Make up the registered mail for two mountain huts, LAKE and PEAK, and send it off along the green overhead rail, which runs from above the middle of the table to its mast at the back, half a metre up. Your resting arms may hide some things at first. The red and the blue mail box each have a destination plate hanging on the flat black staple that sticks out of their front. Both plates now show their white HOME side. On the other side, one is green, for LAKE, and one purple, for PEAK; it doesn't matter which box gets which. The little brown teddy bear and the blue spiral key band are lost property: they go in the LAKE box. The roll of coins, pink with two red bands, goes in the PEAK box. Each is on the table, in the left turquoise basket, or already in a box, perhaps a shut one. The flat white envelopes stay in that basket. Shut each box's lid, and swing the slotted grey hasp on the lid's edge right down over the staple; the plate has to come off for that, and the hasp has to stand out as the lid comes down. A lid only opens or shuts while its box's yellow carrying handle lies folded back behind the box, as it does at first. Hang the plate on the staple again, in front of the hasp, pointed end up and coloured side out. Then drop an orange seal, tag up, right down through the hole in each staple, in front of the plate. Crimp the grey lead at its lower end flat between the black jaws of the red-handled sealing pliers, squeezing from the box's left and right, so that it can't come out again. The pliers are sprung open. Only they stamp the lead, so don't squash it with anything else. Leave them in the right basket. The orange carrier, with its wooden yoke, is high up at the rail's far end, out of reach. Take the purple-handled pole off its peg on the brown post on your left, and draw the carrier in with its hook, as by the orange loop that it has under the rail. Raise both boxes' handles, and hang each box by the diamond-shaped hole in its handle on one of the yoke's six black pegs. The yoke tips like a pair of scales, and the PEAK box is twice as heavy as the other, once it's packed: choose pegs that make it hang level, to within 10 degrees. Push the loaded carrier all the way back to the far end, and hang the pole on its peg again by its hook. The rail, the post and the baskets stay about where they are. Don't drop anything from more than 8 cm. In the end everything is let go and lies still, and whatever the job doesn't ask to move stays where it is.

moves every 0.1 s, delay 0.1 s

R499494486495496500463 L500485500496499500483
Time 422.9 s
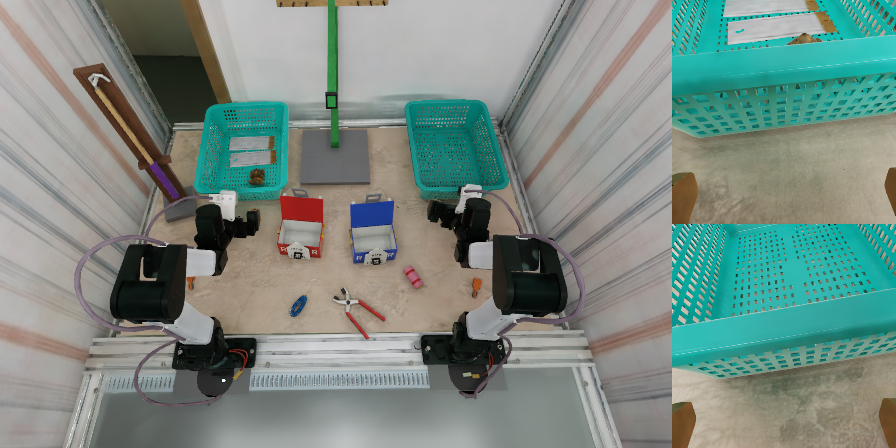C561 R579724393502549587599511492093 L426724389506548587600501493093

R499487473491492499463 L500471500492498500483
R497481465489489499480 L500457502490498500491
R487485460487486498500 L502448510489497500500
R476500456482484498500 L504458510484496500500
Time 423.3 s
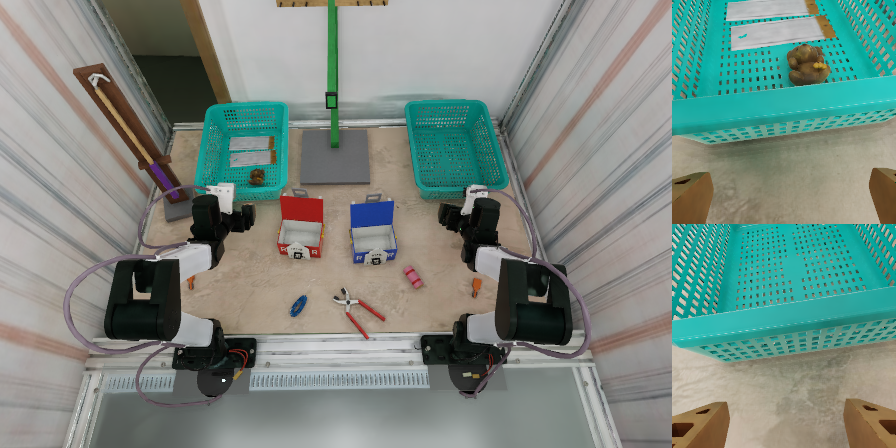C561 R580718383497555583600509497057 L427710393505554584600501494077

R473509458481484498500 L505474505480496500500
R471509459482484497500 L507490511479495500500
R466506461484483497500 L508503519478495500500
R466503463486484496500 L510511525478495501500
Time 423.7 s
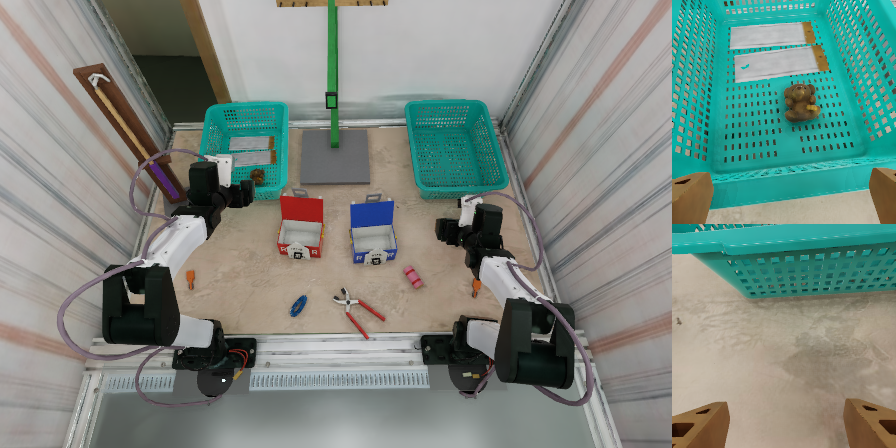C561 R572722371489570571599507509057 L430704400503567574600500496077

R467501464486485496500 L508514528480495501500
R469500463487485495500 L507513530482494501500
R474500465487487494500 L506513530484494501500
R476500463488488492500 L504520528484495501500
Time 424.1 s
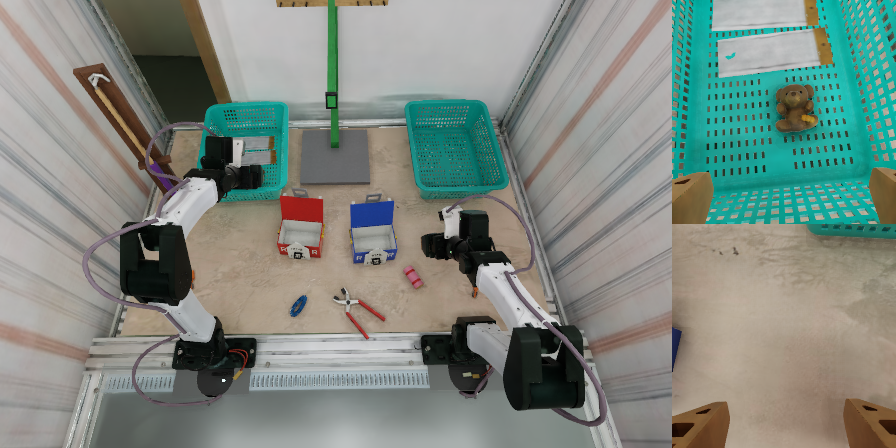C561 R562724361480578560597507523057 L432708411501577563600500499077

R478500464488489491500 L502524524484495501500
R481499466489490491500 L501526521485495501500
R490498476492495493500 L500519512488496501500
R494497481494498494500 L499516509490497501500
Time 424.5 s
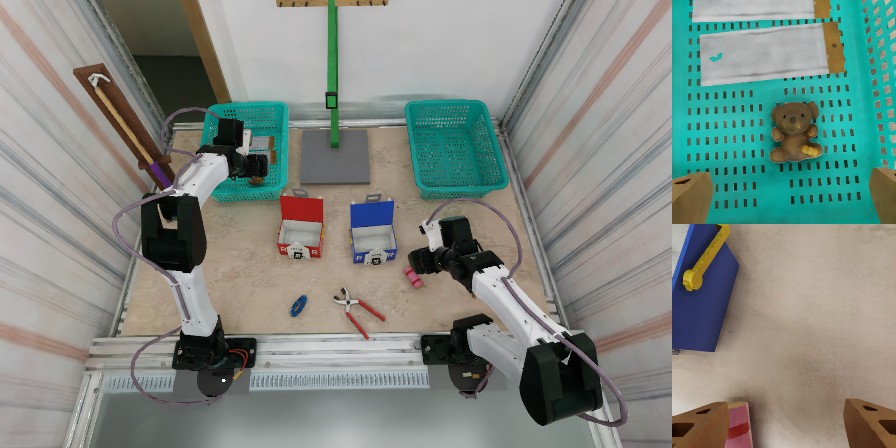C561 R554726350478586545593503538057 L433717420499586551600500502077

R494496484495498495500 L499512508492497501500
R492493485496498495500 L499511511493497501500
R493492488498499496500 L498513509493497501500
R496493490498500497500 L498512506493497501500
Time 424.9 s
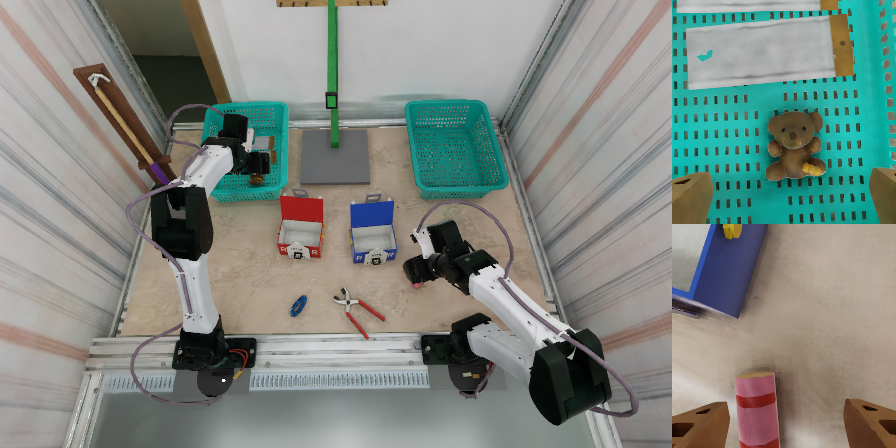C561 R550727345480590539590502543057 L433720424499588547600500503077

R498493492499500497500 L497510505494497501500
R498492494499500497500 L497508504494497501500
R497492494 L497507504495497501500
R497492495500500498500 L497507504495497501500
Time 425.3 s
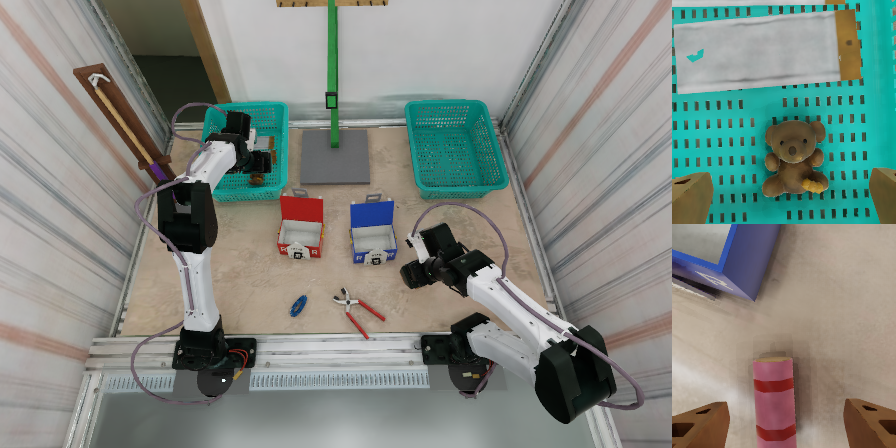C561 R549727342480591536589501545057 L434722426498590544600500503077

R498493495499501498500 L497507503495498501500
R500492497 L497506502496498501500
R501492500 L498504499496498501500
R501492501 L498503498497498501500
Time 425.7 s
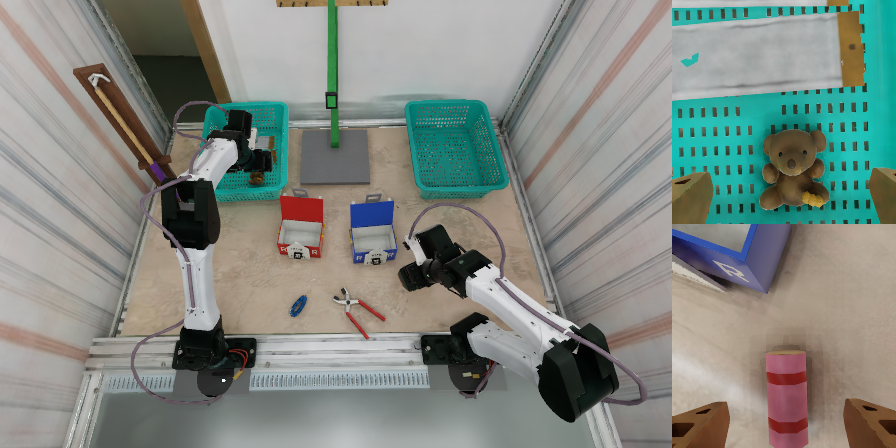C561 R548727341481592535589501545057 L434724427498591542600500503077

R501492501 L498502499498498501500
R501492501 L497502500
R501494501 L497502500
R502497500 L498502500
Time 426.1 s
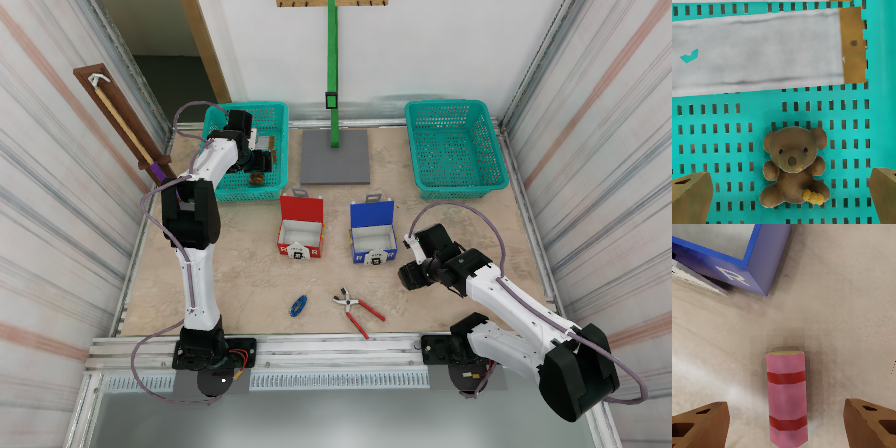C561 R548725341482592536590501544057 L434724427498591541600501504077

R502499499 L498501499
hold
R500498501
R499498501
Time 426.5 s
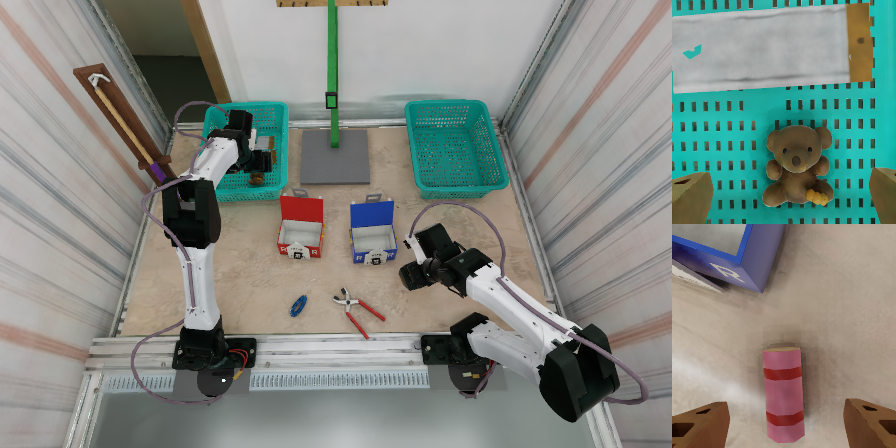C561 R549725341483592536590500544057 L433724426497592540600501505077

hold
hold
R500509497501498500500 L504510498500499500500
R501517495 L506517495
R501519494 L505519494500498500500
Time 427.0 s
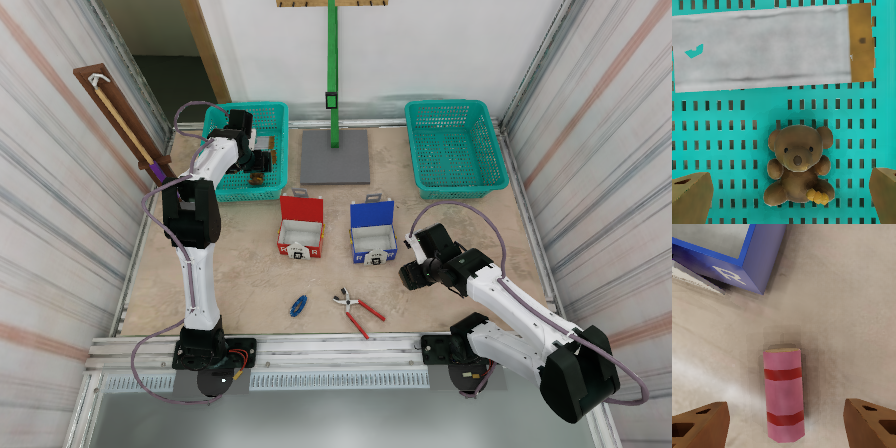C561 R549726341482591536590500544057 L433725426496592540600502507077

R502523495 L506523495
R500521498 L507519499
R499520500 L506517502503500499500
R499517501501498500500 L505515502
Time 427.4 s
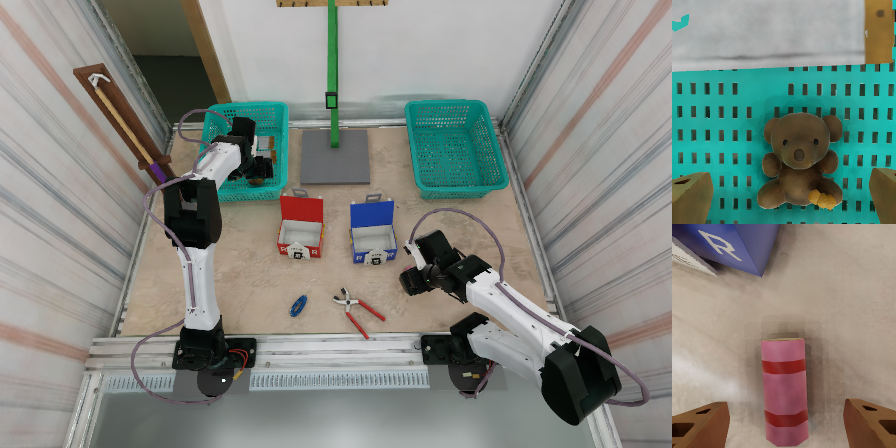C561 R549731339483592535589500545057 L433730424495592538600502508077

R499515501 L504514502
R500516501 L504514501
R501519499 L504516500
R501520499 L504517500
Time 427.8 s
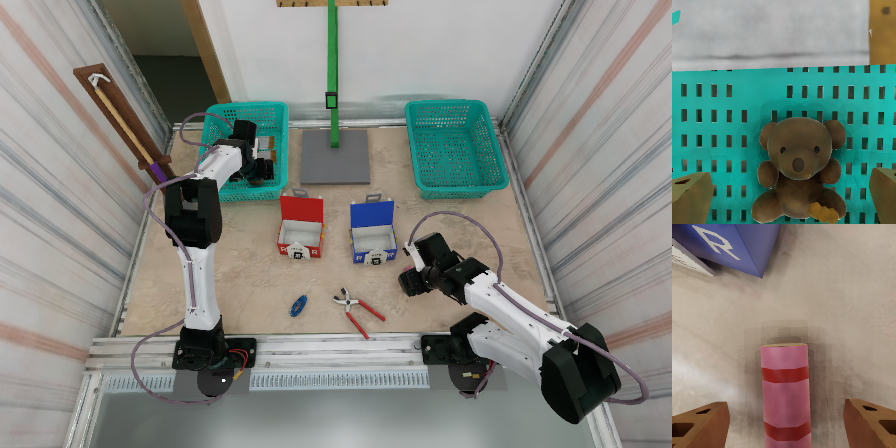C561 R549733339482591536589500545057 L433733424495592539600501508077

R501519499 L504518500
R500515500 L504515500
R500512500 L504511499
R501510499 L504508499
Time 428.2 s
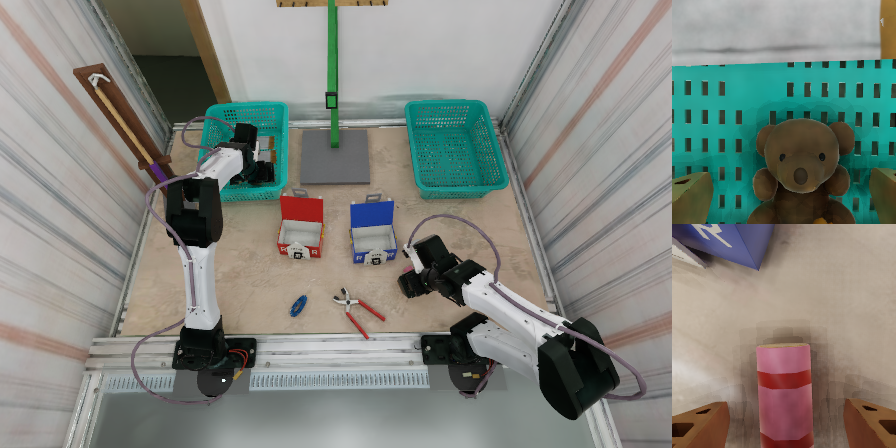C561 R549735340482591537589500545057 L433735425495592539600501508077

R501510498 L504507499
R502511497 L504507499
R502511497 L504507499
R502509497 L504505499
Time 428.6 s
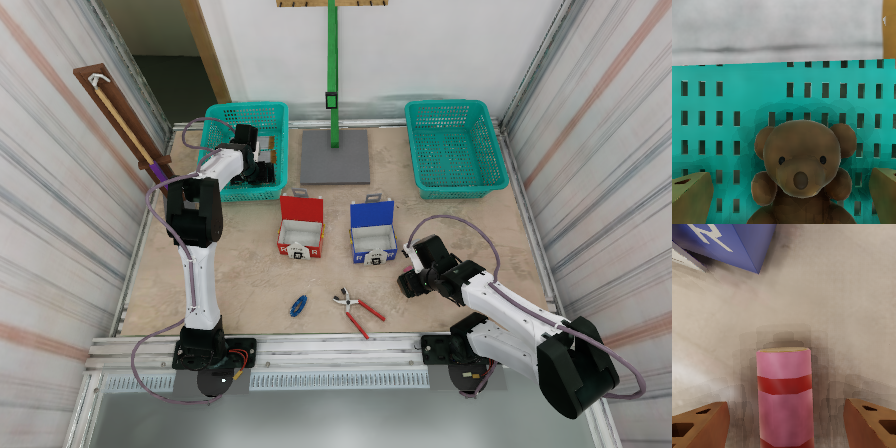C561 R549737339482592536589500545057 L434736425496591540600501508077

R500504500 L503504499
R500501501 L502504497
L501504496
L501504495
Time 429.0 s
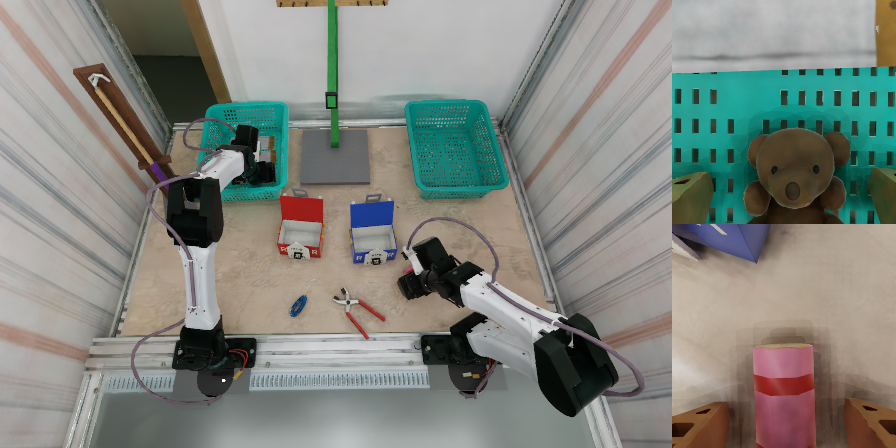C561 R549737339482591536589499546057 L434736426496591542600501508077

L501504495
L501504495
L501503496492500500500
L502502497486500499500
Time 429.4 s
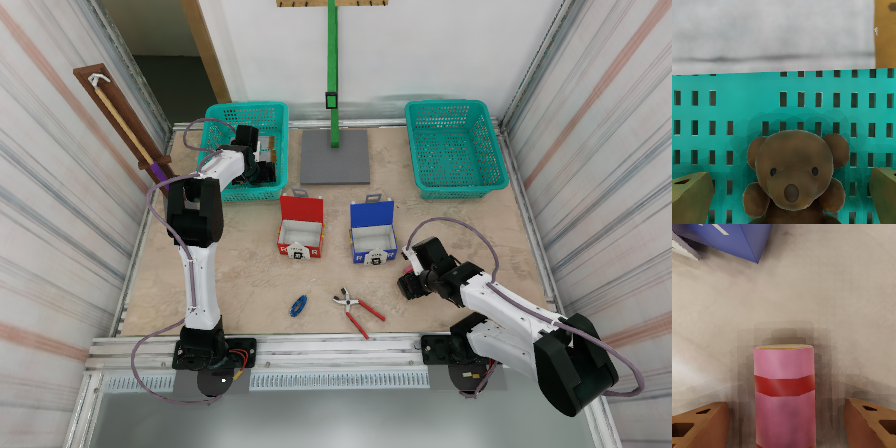C561 R549737339482591536589499546057 L434736426496591542600501508077

R499500499500500501495 L502501498486500499495
R499500499500500501495 L501502494489500499495
R499500499500500501491 L500502487491500499491
R499500500500500501491 L500501489493500499491
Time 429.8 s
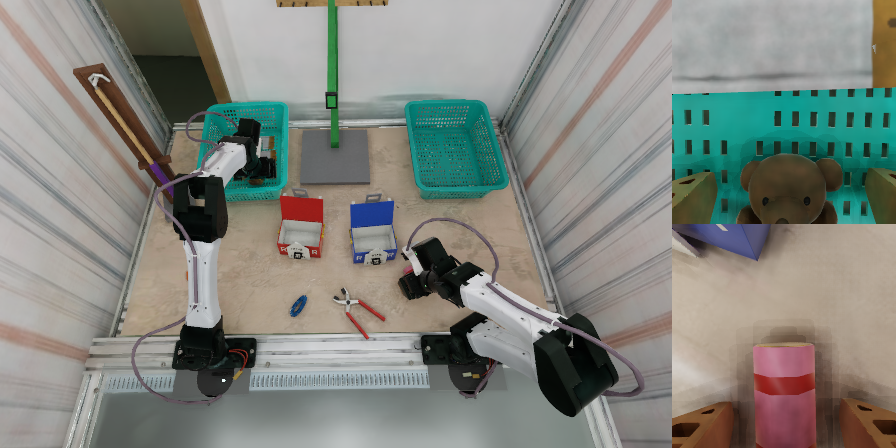C561 R549738339482592536589499546049 L435736428496593536600501508070

R500500500500500500491 L500501490494501499491
R500499500500500500491 L499501491495501500491
R500499500500500500491 L499501494496501499491
R500500500500500500491 L499501496497500500491
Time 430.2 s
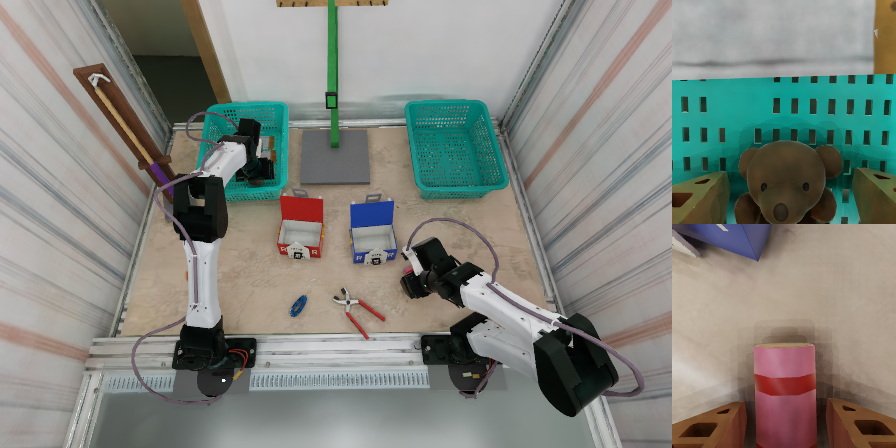C561 R549738339482592536589499546033 L435736426496595532600501508055

R500500500500500500491 L499501498498500500491
R500500500500500500491 L499500500499500500491
R500500500500500500491 L499500500500500500491
R500500500500500500491 L499500501500500500491
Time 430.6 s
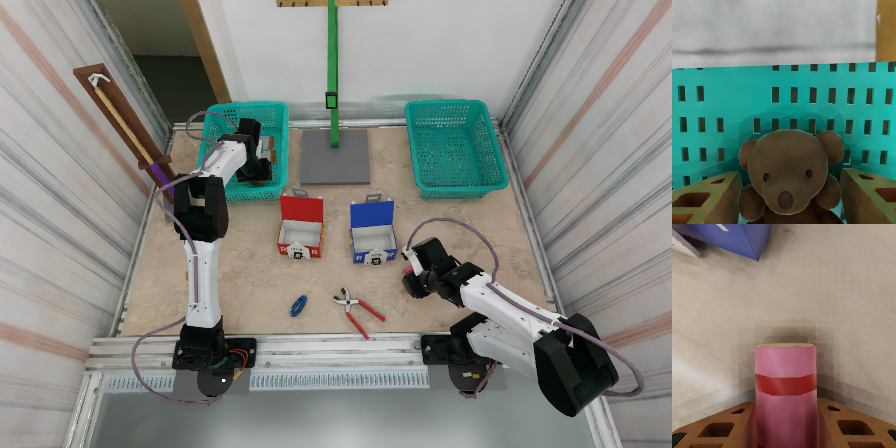C561 R549738339482592536589499547026 L435736425497595531600501508044

R500500500500500500495 L499500501501500500491
R500500500500500500495 L499500501501500500491
R500500500500500500495 L500500501501500500491
R500500500500500500506 L500501500500500500495
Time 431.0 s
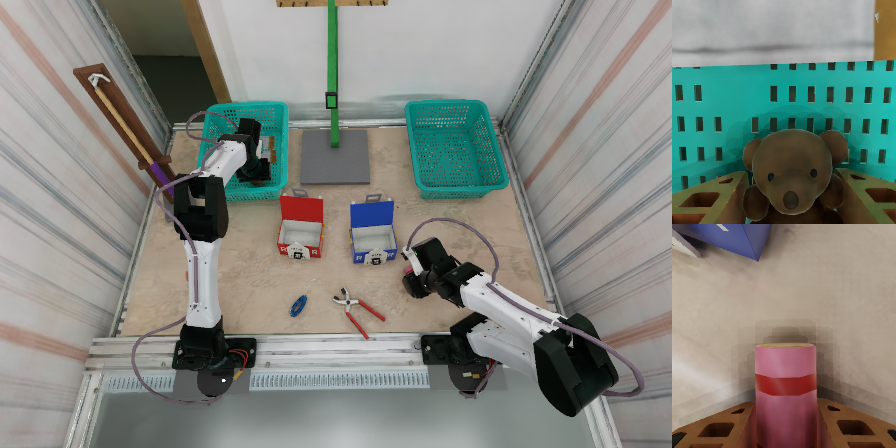C561 R549738339482592536589499547026 L435736425497595530600501508040

L499501500500500500495
L499501500500500501495
L500501499500500500506
hold
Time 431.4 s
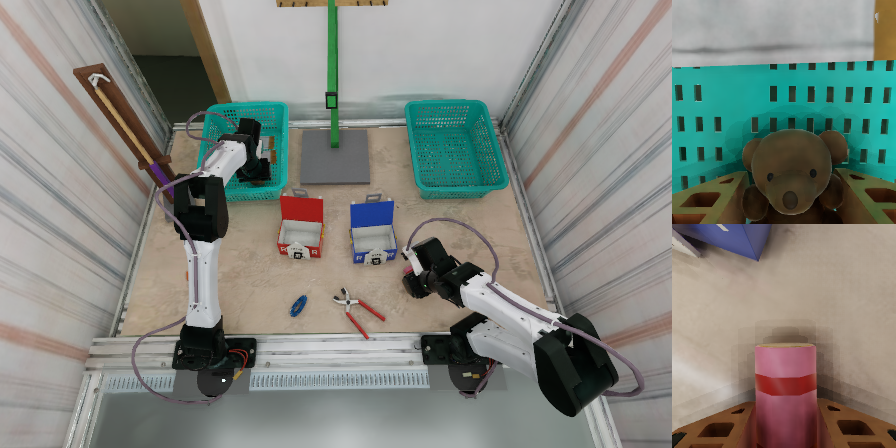C561 R549738339482592536589499547026 L435736425497595530600501508040

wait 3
R497478501 L500479501
R494456503 L500457502
R485438508500502500500 L500435504501502500500
R474426515502502502500 L500420507504503500500
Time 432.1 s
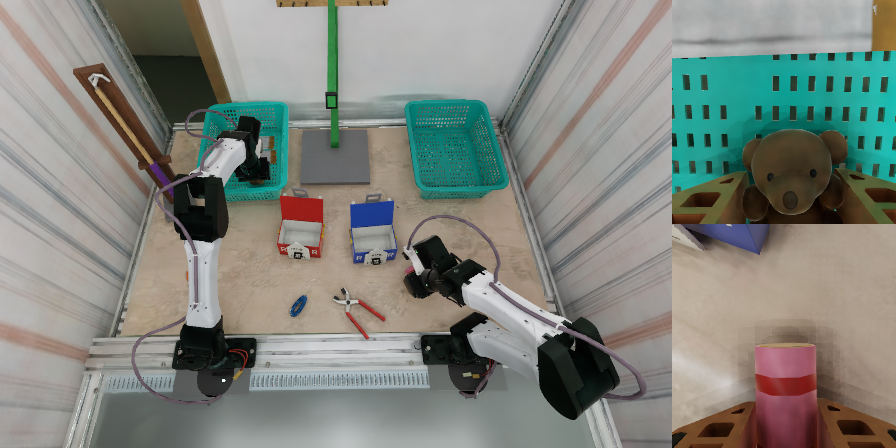C561 R548730339482592534588499547026 L435729426497596529600501508040

R472428515502509501500 L501420500503504500500
R477436512499516499500 L501427490500504500500
R482449511498520497500 L504447474498503500500
R486456513498523497500 L508466461497503500500
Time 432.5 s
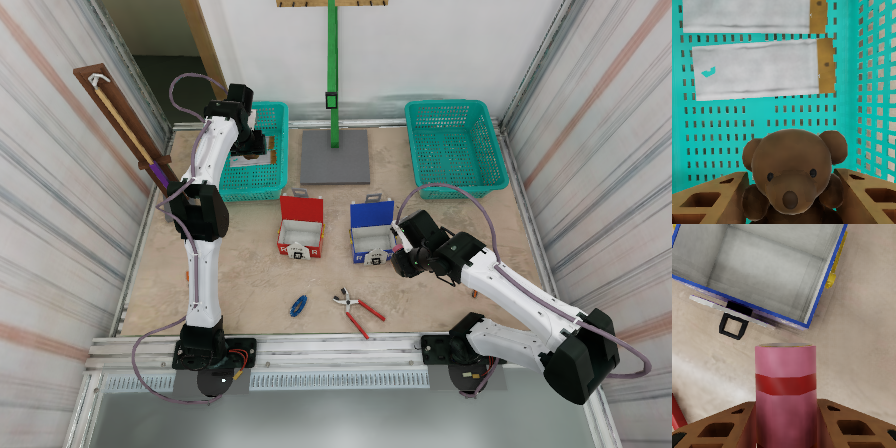C561 R536707345482591537591502541026 L436706427497594535600501505040

R489462513500523497500 L510476453496503500500
R488481520500522497500 L515462456503504499500
R485496526502522498500 L520448463510504498500
R483509532502521498500 L521447465513503498500
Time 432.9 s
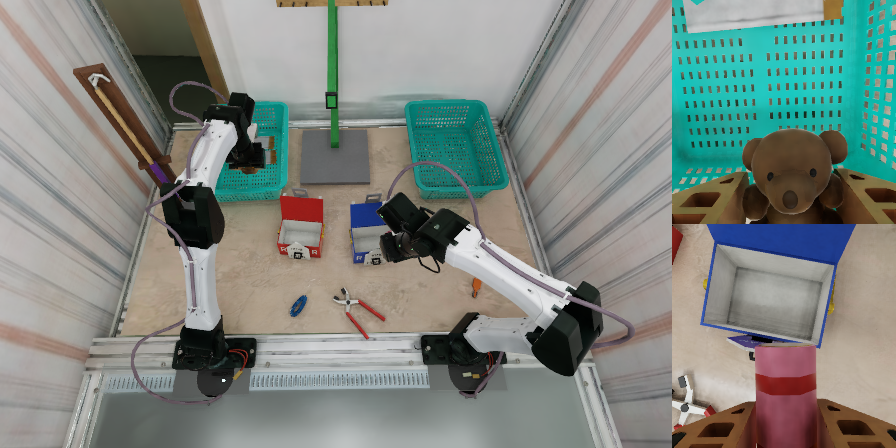C561 R531705349492594535597499524026 L439706409497597523600503500040

R479512536504517499500 L520451470514502497500
R472508542507512502500 L518457471514501497500
R468505546510509504500 L516461472513500498500
R475498537510507504500 L515461471513500498500
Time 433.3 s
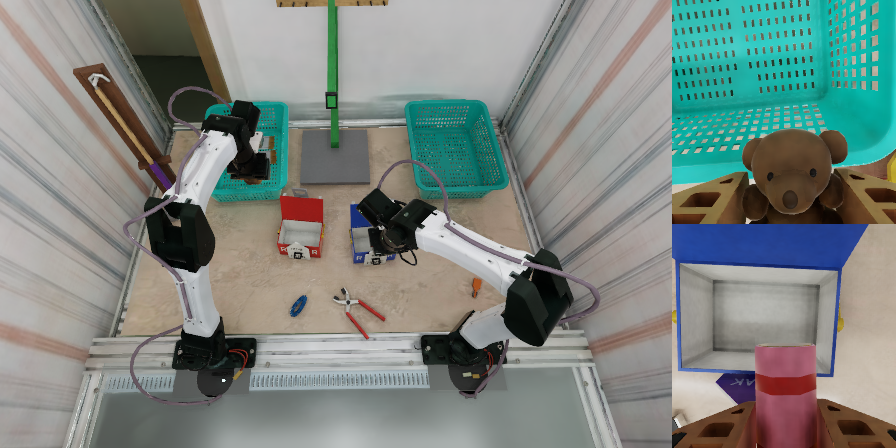C561 R526712355498595532599496516026 L444701397498597525600502496040

R484491528510506504500 L516460470513499498500
R491486520509505503500 L515461469513499498500
R493485518508505502500 L516464468513499497500
R494485517508504502500 L517467467512499497500
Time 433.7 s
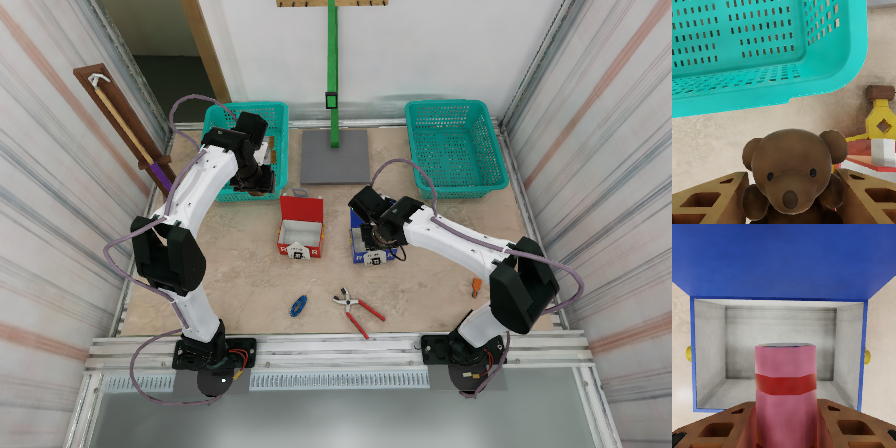C561 R524714358497594534599498514026 L449695383499596528600503493040

R494486516507504502500 L517470468511498497500
R495489513506503501500 L522480474511498497500
R498495508504502500500 L526490477511498498500
R500499504 L527497480510498497500
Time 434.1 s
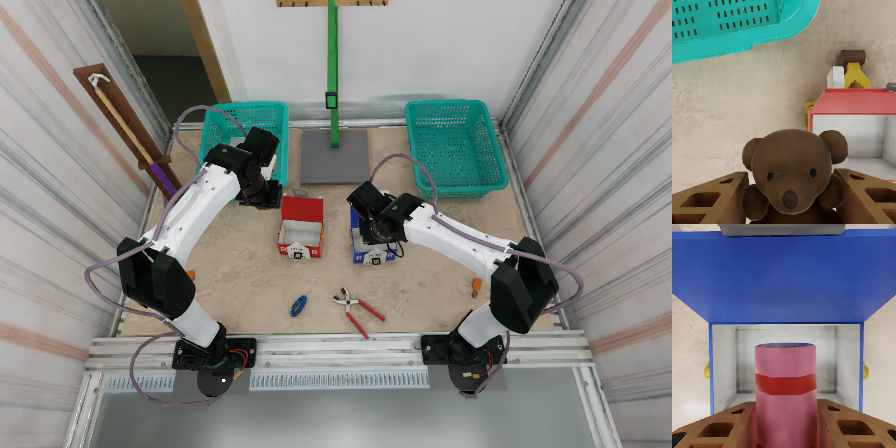C561 R522710362497592540599499511026 L457696371499596529599504489040

L530501490511498496500
L530502499513497495500
L529502504513496495500
L523496507513496494500
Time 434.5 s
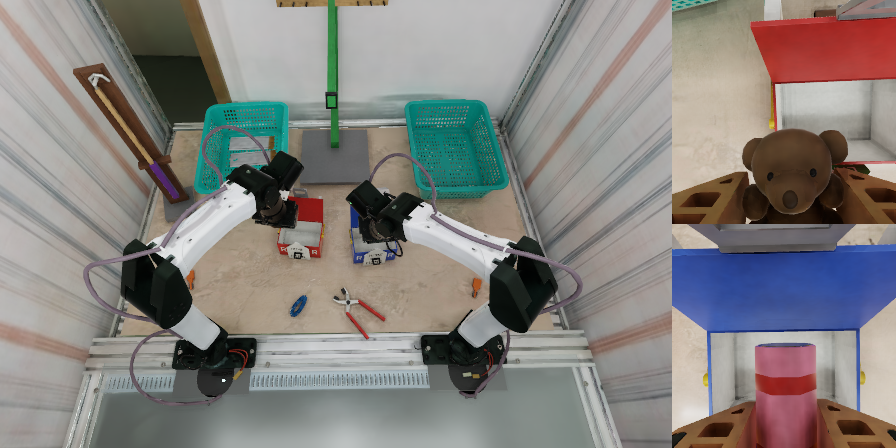C561 R522710362498591540599498510026 L465703366499595530599506486040

L517497511512496494500
L512499512511496494500
L510501511510497495500
L511499510510498495500
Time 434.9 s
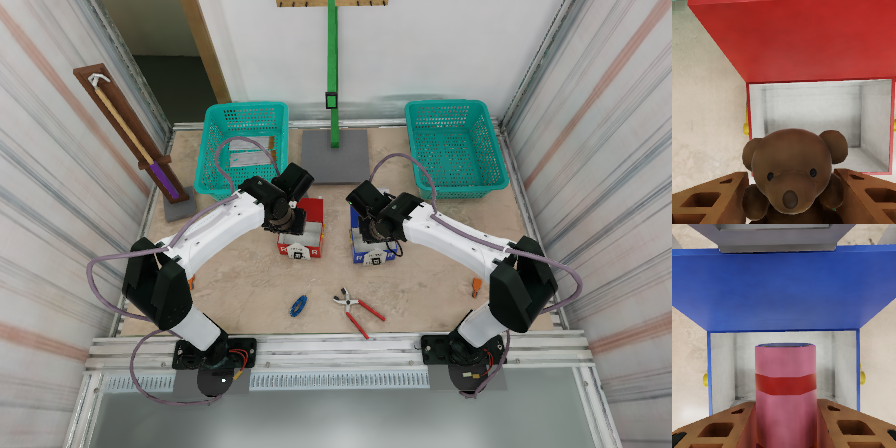C561 R522710362498591540599498510026 L468708365499595532599505487040

L511496511510498495500
L511494511510498495500
L510493511509498495500
L509494511509498496500
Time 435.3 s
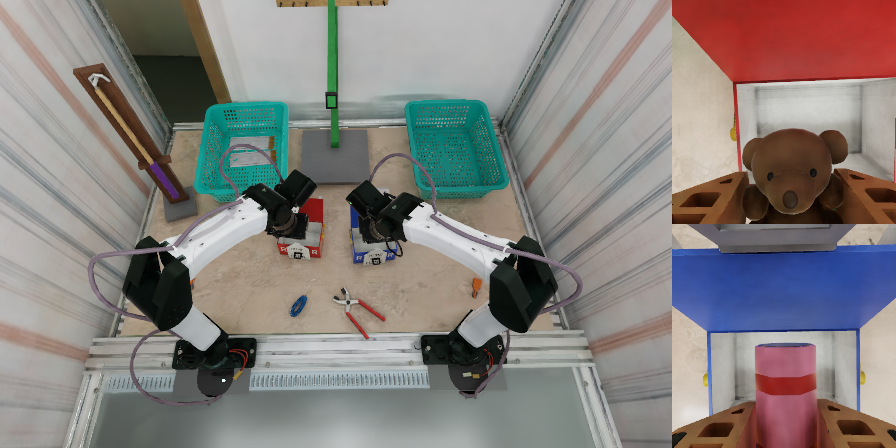C561 R522710362498591540599498510026 L469711365500594534599504487040

L509494510508498496500
L509494510508498496500
L508492510507498496500
L507491510507498496500
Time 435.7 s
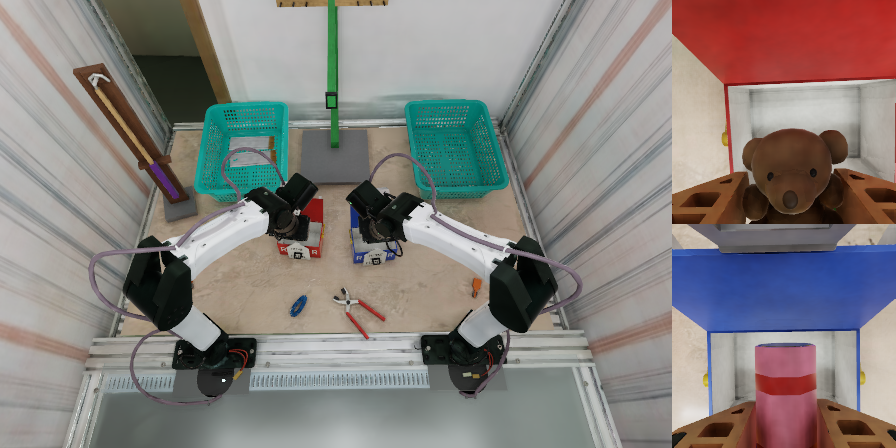C561 R522710362498591540599498510026 L469713365501594535599504487040

L506490509507498497500
L506490509507498497500
L506490509506498497500
L506489509506498497500
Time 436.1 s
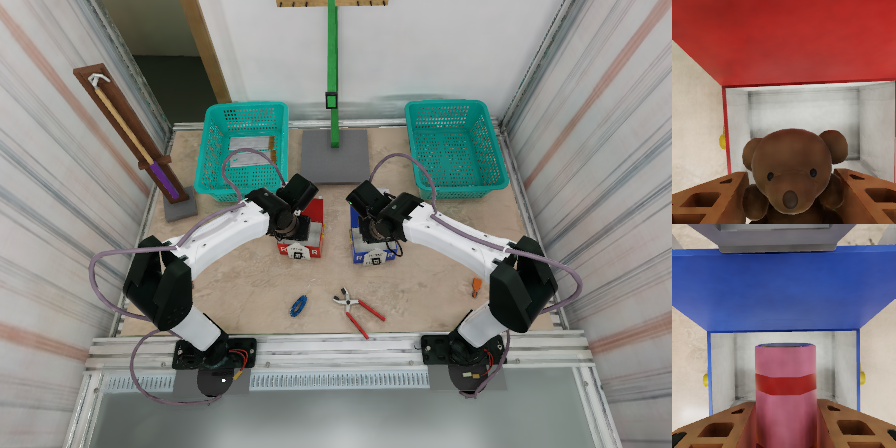C561 R522710362498591540599498510026 L470713366501593536599504487040

L505490508506498497500
L504491506505499497500
L503492504504499498500
L501493503
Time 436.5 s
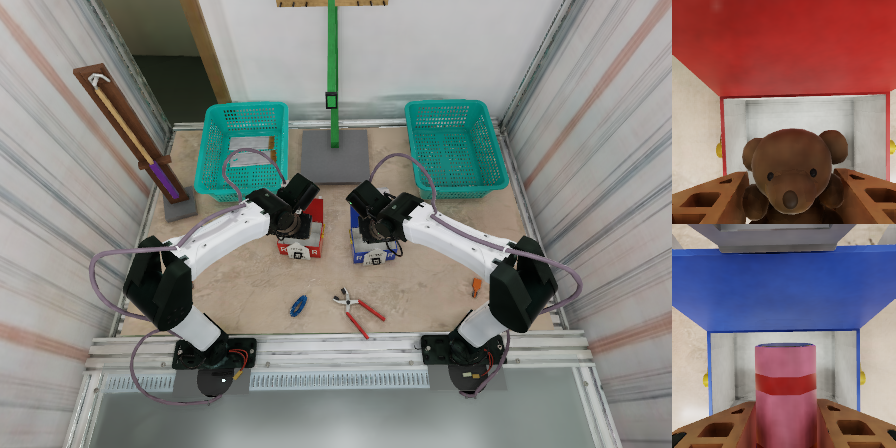C561 R522710362498591540599498510026 L471712367502592539599503489040

L501494501
L500494501
L500495500
L500495500
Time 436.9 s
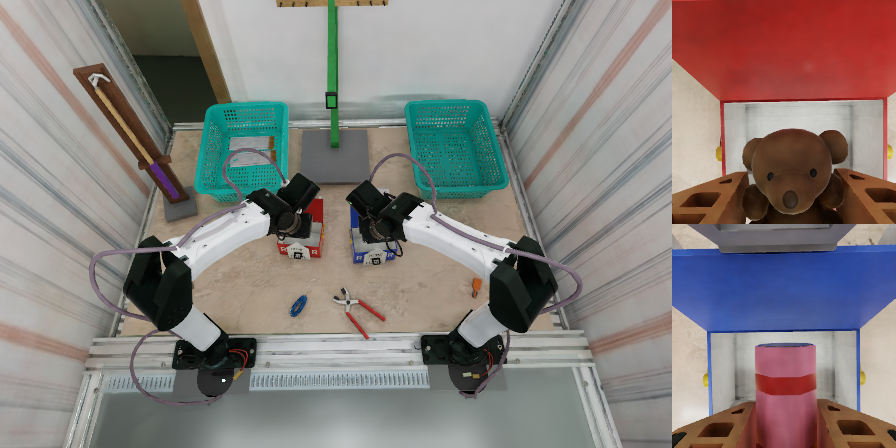C561 R522710362498591540599498510026 L471711368502591540599503489040

L500496500
L500498500
hold
hold
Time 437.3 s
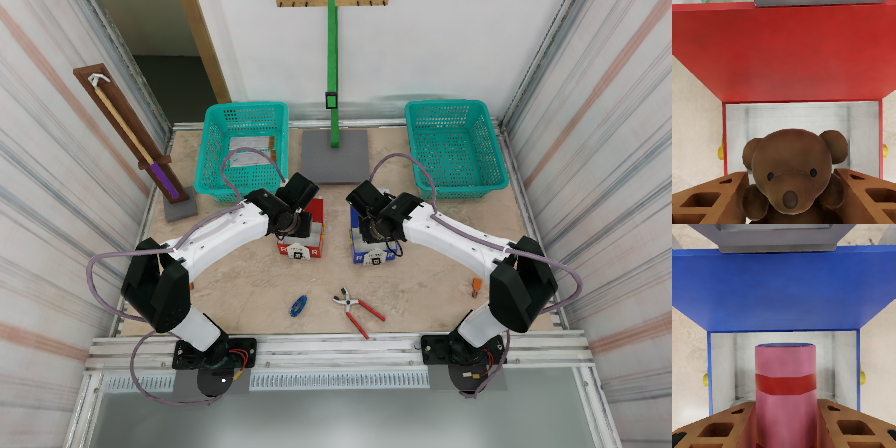C561 R522710363497591541599498511026 L471710368503591541599502489040

hold
R499513499502500501500 L504510500502500500500
R499523499504500501500 L507519500504500499500
R500523498504500500500 L507520500504500500500
R501521499503500500500 L504523500
R499515504505501501500 L503520503
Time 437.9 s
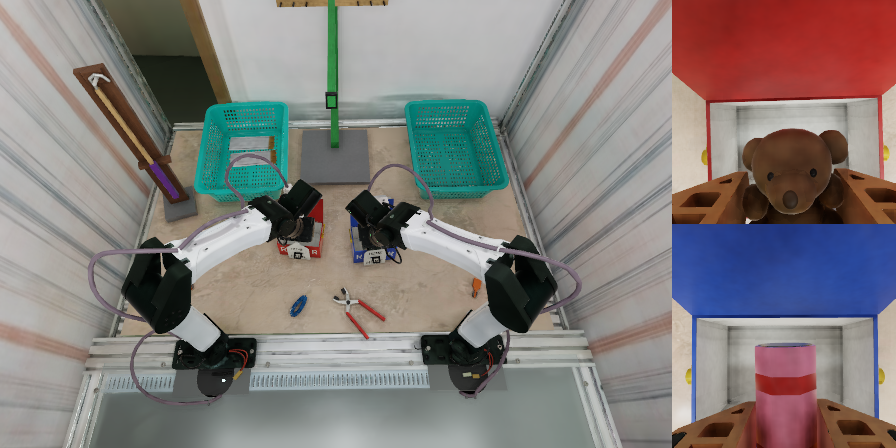C561 R522718360497591541599498512026 L473714367504590544599502488040

R499516506505502501500 L501523502
R501513505504502500500 L500521500
R502512505503502500500 L500522500
R502511505503502499500 L500522500
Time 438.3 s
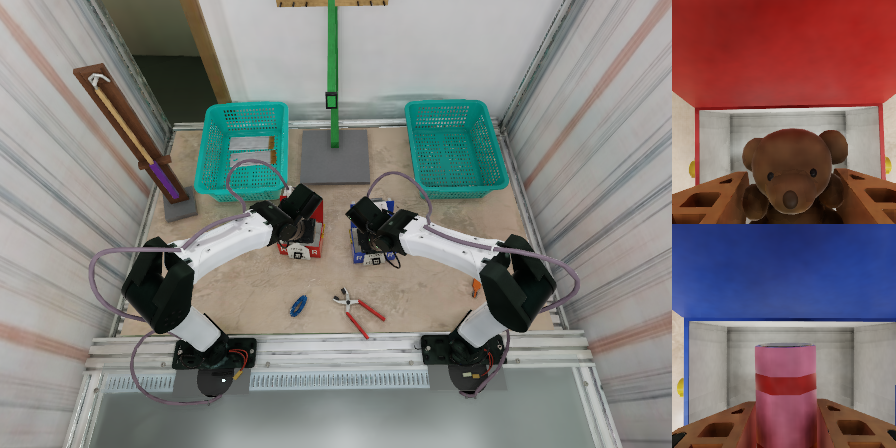C561 R521722361495590543599500513026 L474716369505588547599500489040

R503512504502502499500 L499525498
R504513503502502498500 L498526497497500503500
R505513502501502498500 L497527497497500503500
R505512502501502498500 L498526497497500503500
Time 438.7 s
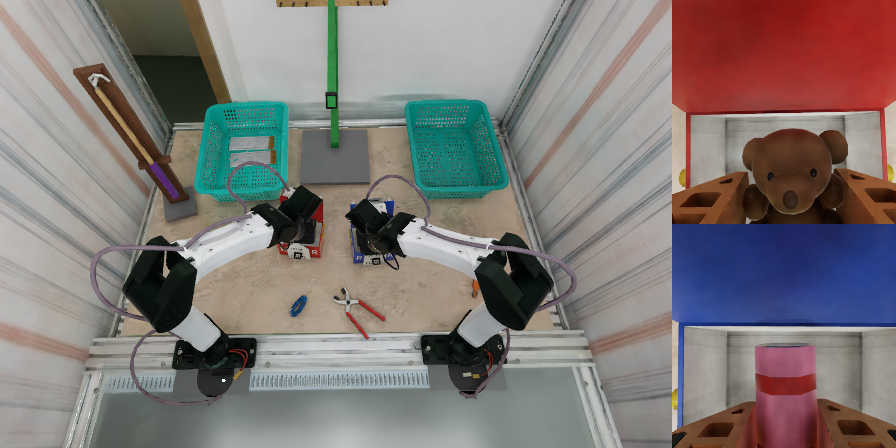C561 R521724362495590543599500513026 L474718369506588548599500489040

R505510502 L498524497497500503500
R505508502 L498521497497500503500
R505506502 L497519497497500503500
R506505501501502498514 L497518497497500503516
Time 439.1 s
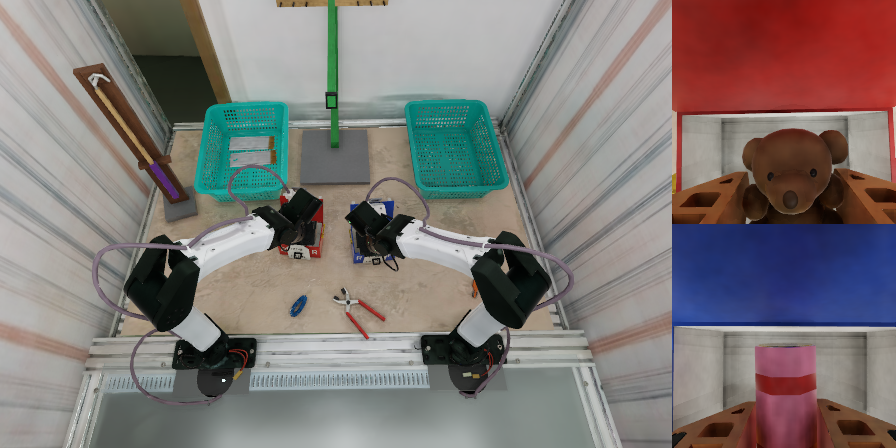C561 R520725362494590544599500513028 L474720369506587548599499489042

R506505501501502498513 L497519496496500503516
R507505500501502498508 L497516496496500503510
R508507498499502497500 L498509497
R508507496499501497500 L499503499
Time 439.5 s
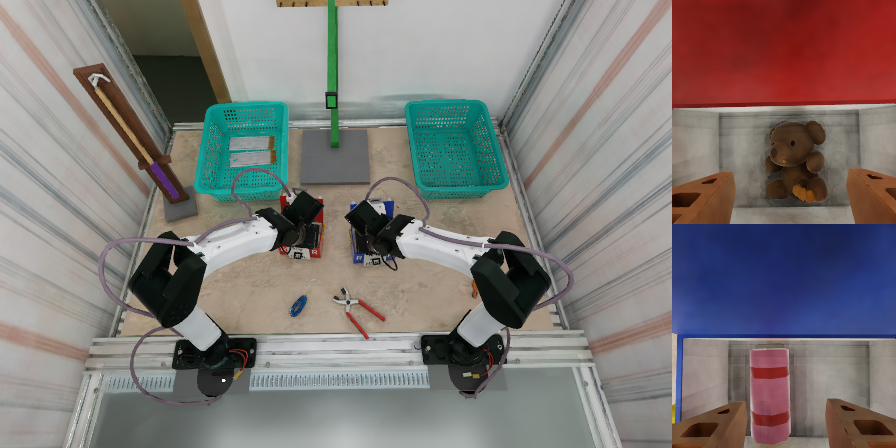C561 R521725363494589546599500512038 L473724368503589545599502489054

R507505497498501497500
R505505497
R503503498
R503502498
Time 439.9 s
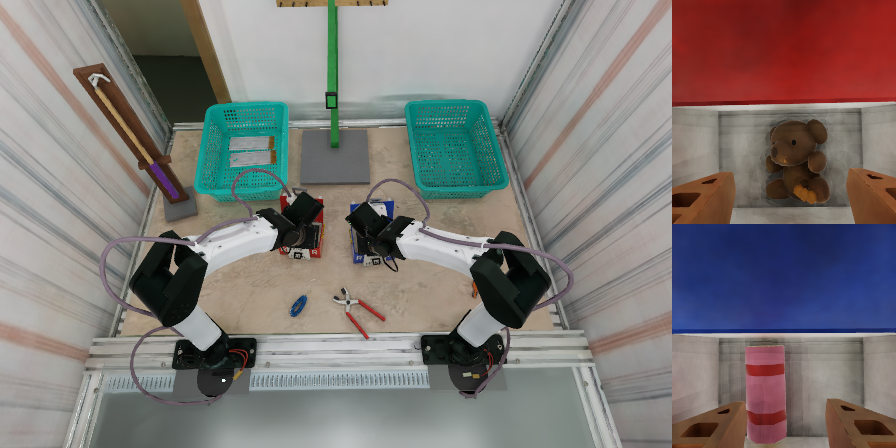C561 R521726363496589546599499511038 L473724368503589545599502489054

R503502498
R503502498
R502502498
R502501499
hold
